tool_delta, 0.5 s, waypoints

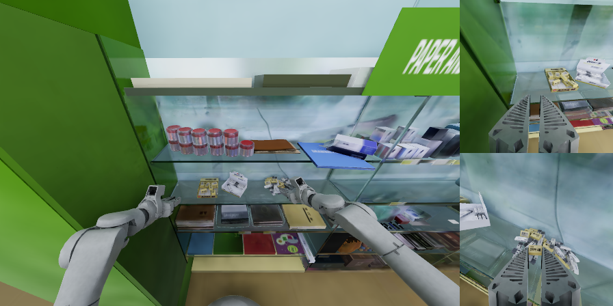R 323 577 577, -14 53 83, 90 -28 33, 34. L -280 540 461, 8 59 81, 100 0 -10, 25. Base. Camera 638, 0 50 87, 100 0 0

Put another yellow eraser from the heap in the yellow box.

R587338500491495537495 L500500500500500500501 B500500500
